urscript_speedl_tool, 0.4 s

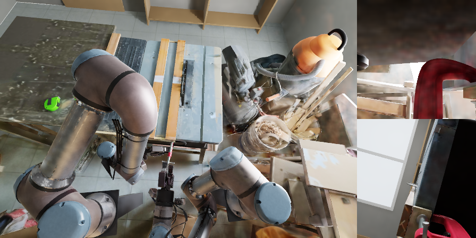R -12 769 99, 8 0 100, 27 96 -2, 88. L -11 818 171, 99 1 12, 0 -100 2, 27. Camera 751, 4 92 39, 100 -5 0

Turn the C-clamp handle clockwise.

speedl(in_tool([0.001, 0.001, 0.000, -0.01, 0.00, -1.73]), a=5) # right
rq_move(0) # right
speedl(in_tool([0.000, 0.000, 0.000, 0.00, 0.00, 0.00]), a=5) # left
rq_move(255) # left
